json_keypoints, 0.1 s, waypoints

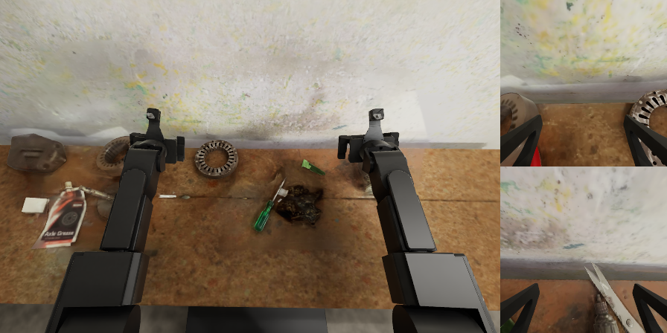R 606 -290 120, 82 -11 -55, -3 -99 15, 99. L 601 277 116, 79 11 -61, 1 -99 -15, 87. Base. Camera 217 27 639, 50 0 -87, 0 -100 0
{"right": {"points": [507.4, -276.2, 186.2, 608.4, -230.7, 110.8, 604.3, -348.7, 128.7]}, "left": {"points": [505.9, 264.5, 189.1, 601.3, 224.4, 108.2, 599.9, 330.0, 124.7]}, "base": [0.0, 0.0, 0.000]}

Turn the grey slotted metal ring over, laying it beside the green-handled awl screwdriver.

{"right": {"points": [507.4, -276.2, 186.2, 608.4, -230.7, 110.8, 604.3, -348.6, 128.7]}, "left": {"points": [504.5, 237.2, 183.9, 595.1, 205.8, 100.5, 596.2, 288.5, 112.4]}, "base": [-0.1, 0.0, 0.000]}
